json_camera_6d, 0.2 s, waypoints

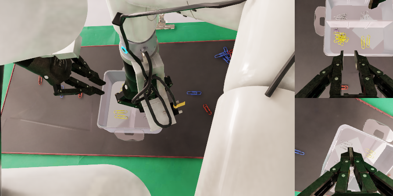R -2 25 896, 5 44 90, -94 32 -11, 0. L -110 -25 934, 70 35 63, -7 90 -42, 21. Camera 865, -17 -42 -89
{"right": {"position": [-0.002, 0.025, 0.896], "rotation": [0.339, 0.840, -0.425, -0.940, 0.324, -0.109], "gripper": 0.000}, "left": {"position": [-0.110, -0.025, 0.934], "rotation": [0.714, -0.250, -0.654, -0.073, 0.902, -0.425], "gripper": 0.021}}

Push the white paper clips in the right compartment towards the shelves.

{"right": {"position": [-0.003, 0.025, 0.895], "rotation": [0.339, 0.840, -0.425, -0.940, 0.324, -0.109], "gripper": 0.000}, "left": {"position": [-0.109, -0.023, 0.938], "rotation": [0.715, -0.248, -0.654, -0.074, 0.903, -0.424], "gripper": 0.020}}
